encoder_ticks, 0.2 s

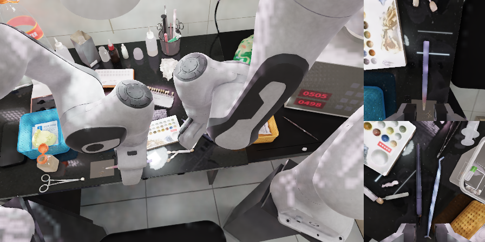R joints -9 2 8 -166 -27 158 73, 216 -180 84, 2 -22 -98, 67 -72 18, 19. L joints -3 11 -1 -152 10 148 57, 160 64 81, -2 25 -97, -100 -7 0, 17. Camera -110 -60 728, 48 -6 -88, -14 -99 -1
1945,2069,2134,161,1737,3842,2883,19,2013,2168,2041,318,2164,3734,2695,17

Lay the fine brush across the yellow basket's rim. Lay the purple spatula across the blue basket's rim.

1945,2097,2126,171,1695,3849,2917,20,2011,2190,2043,329,2173,3740,2689,18
